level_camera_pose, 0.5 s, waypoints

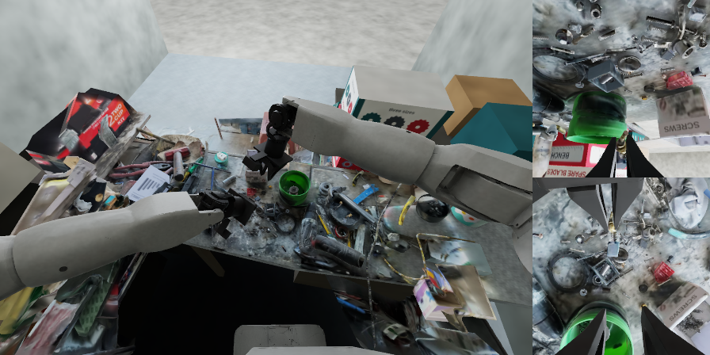R -4 565 404, -23 95 -21, -70 -1 71, 27. L -57 643 334, 38 81 43, -78 3 63, 8. Base. Head 0 55. Camera 767, -1 82 57, 100 1 0
R499641351477595479430499571027 L486661334538581543422503563008 B500500500 E500500

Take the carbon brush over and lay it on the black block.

R497648348476594476431500572027 L487660335540579546422503562002
